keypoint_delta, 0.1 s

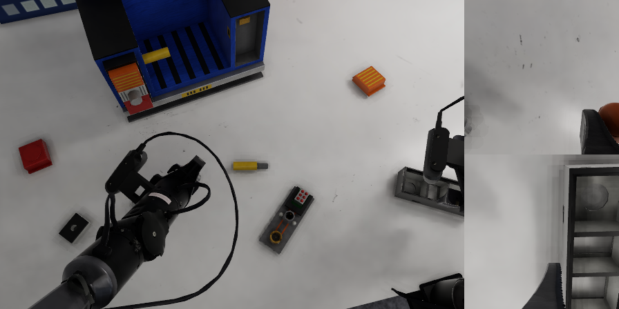R 374 610 190, 0 100 0, 30 0 95, 71. L -81 623 207, 20 75 64, 62 -60 51, 20. Camera 683, 0 93 37, 100 0 0

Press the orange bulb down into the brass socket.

R500500500499500496501500504 L523503486504501494511484516
